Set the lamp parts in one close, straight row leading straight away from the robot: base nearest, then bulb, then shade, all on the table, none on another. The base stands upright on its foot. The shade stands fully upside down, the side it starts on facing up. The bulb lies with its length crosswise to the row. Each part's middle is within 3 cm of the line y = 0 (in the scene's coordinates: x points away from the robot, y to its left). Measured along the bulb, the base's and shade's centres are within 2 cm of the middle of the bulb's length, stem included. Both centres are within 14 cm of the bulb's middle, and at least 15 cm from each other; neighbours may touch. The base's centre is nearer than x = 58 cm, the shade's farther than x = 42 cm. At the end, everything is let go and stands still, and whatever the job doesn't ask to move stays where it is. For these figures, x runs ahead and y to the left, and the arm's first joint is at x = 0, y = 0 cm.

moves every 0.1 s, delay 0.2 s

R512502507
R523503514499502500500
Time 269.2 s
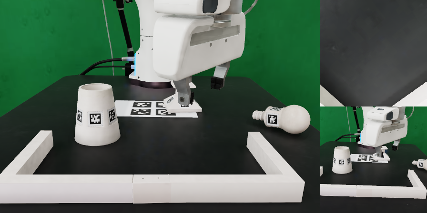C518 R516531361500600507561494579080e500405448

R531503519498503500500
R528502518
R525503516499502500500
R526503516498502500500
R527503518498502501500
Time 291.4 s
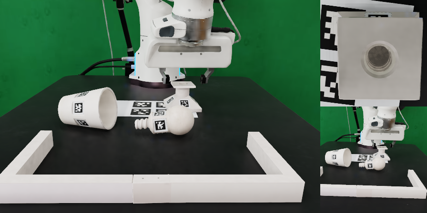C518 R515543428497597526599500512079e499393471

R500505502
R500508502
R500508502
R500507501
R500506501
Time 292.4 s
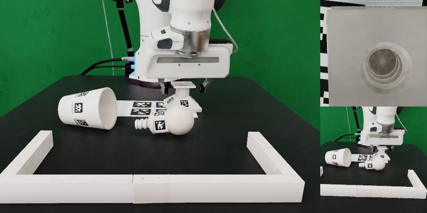C518 R515547428497597526599500511079e497395467

R500490503
R500481505
R499474508500499500500
R500475509
R500487505
R500496502
R500503501
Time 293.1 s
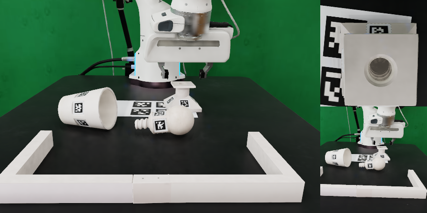C518 R515537431497597525599500512079e502391478

hold
hold
hold
R499508502
R499515503
R498517504
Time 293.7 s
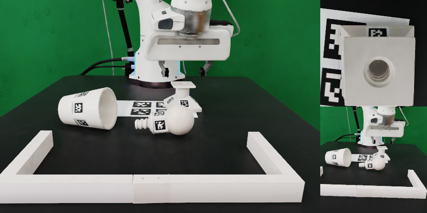C518 R515540431497597526599500512079e502391477

R498512502
R499507501
R500507502
R500508502
R500508502
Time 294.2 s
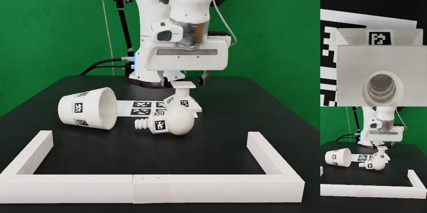C518 R514545433497597526599500512079e498394469

R500507502
R500506501
R500503500
hold
hold
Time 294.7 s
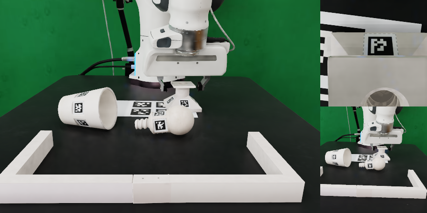C518 R514548434497597526599500512079e496395465

hold
hold
R500500500500500500460
R500500500500500500460
R500500500500500500460
R500500500500500500460
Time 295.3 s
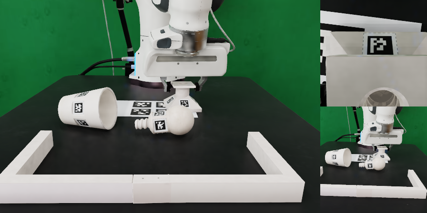C518 R514548433497597526599500512054e496395465

R500500500500500500460
R500500500500500500460
R495491494500496500490
R491481489500493500490
R485481480500490500490
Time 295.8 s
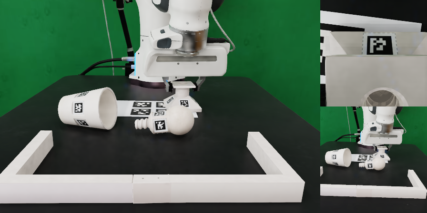C518 R513546432496597525599499516054e496395467

R484489477501487500490
R482500476501488500490
R482504478501489500490
R487504484500491500490
R494502492500496500490
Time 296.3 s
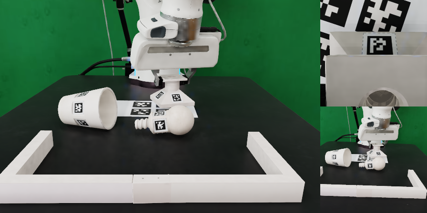C518 R505542421491597524594500535054e495394469

R495503494500497500490
R496506494500495500490
R494508492500496500490
R495507493500497500490
R497505494500497500490
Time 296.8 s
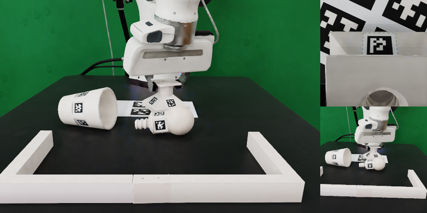C518 R502545417489597523590499543054e492396464

R499502497
R499504498
R499506499
R499508499500499500490
R499505499500499500526
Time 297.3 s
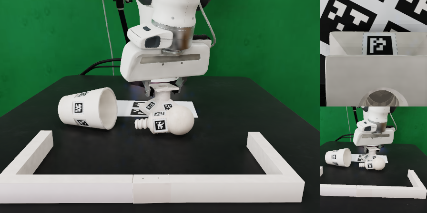C518 R501546416489597523589500545054e490397461

R500502499500500500526
R500500499500500500521
hold
hold
hold
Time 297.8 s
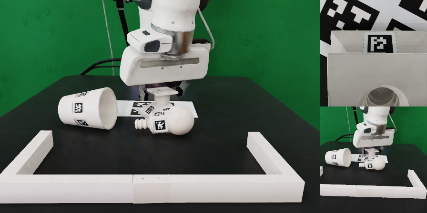C518 R501547416489597523589500546079e490398461

R500488495501498501500
R499476490502497502500
R493473483504493504500
R487481481507490506500
R481492477509488508500
R479494475509486509500
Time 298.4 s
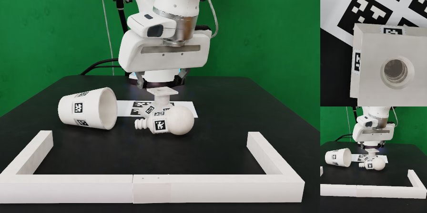C518 R498538410481594527584502554079e492396464

R479496474509486509460
R478498474509486509460
R478501473509486509474
R479502473509486508494
R481504476508487508500
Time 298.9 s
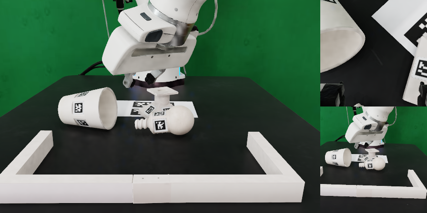C518 R486536395456583534564502577039e490402453

R484506480507489507500
R488507485506491505500
R494503491503495503500
R494502492502496503500
R494503493503495503500
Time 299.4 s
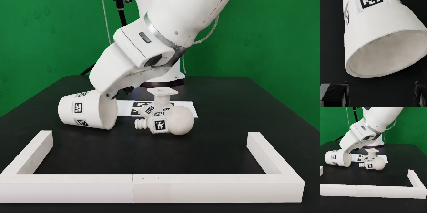C518 R479539387442574534551500586039e488409444

R494505492503496502500
R495504493502497502500
R495502494502497502500
R496503494502496502500
R496504494502497502500
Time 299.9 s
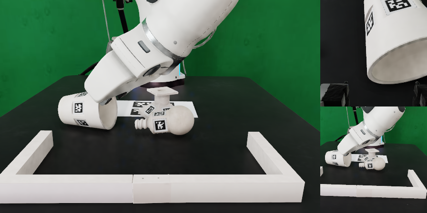C518 R476540384437570533544498590039e488412441

R496503495501497502500
R498502497
hold
hold
hold
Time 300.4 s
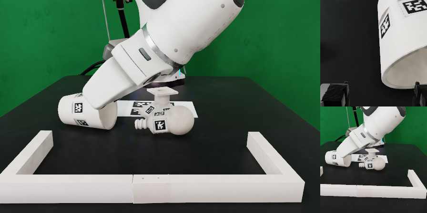C518 R475541382435568532542497591039e489414439

hold
R496509505502498505500
R491516510503497509500
R494515508502498507500
R493509504500499503500
R489504502
R488508506
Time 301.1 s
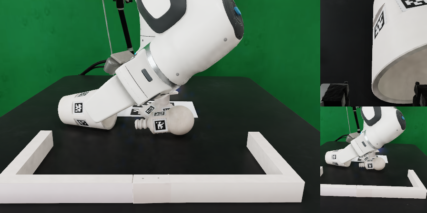C518 R471546385428561532539498592039e489417436

R492509505
R494505502
R495504502
R495505502
R495505502
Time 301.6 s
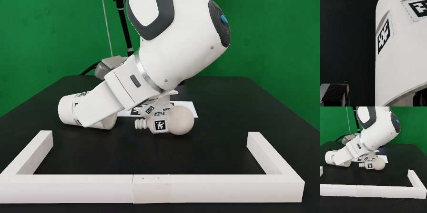C518 R468549387427561532539498592039e488418435

R495505502
R495503502
R497502502
hold
hold
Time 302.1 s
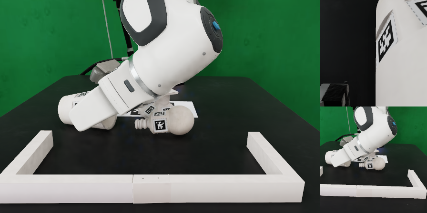C518 R465551388428561532539498592039e487419435

hold
R501500500500500501461
R501500500501500501461
R500500500501500500478
R500501499500500500491
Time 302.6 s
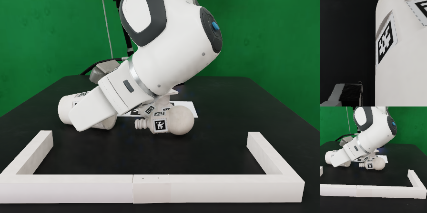C518 R466551388427560532539498592010e487419435

R500501499500500500491
R500501500500500500491
R503489497499500495491
R507477494497500491491
R511467492496501486491
R514469492496501484491
